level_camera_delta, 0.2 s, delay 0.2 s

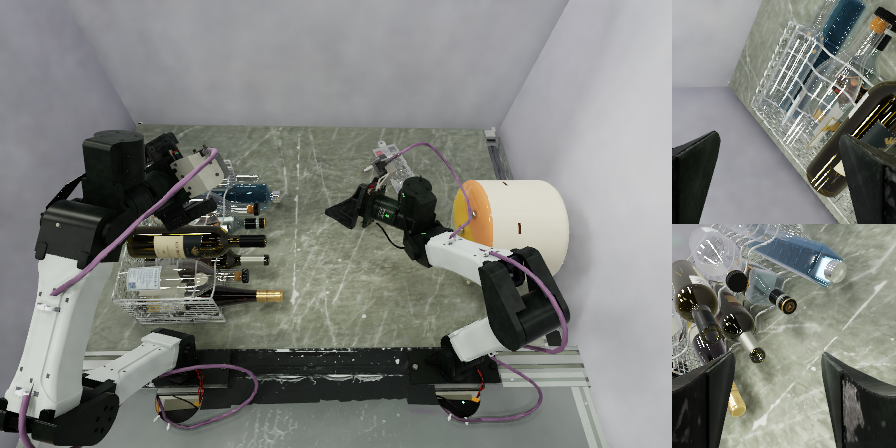R 29 752 509, -87 12 48, 45 58 68, 61. L -265 575 440, 24 55 80, 47 65 -59, 87. Camera 931, 3 85 52, 100 -4 0

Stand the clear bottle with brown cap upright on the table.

R452515505494467512501 L491525508490507532500
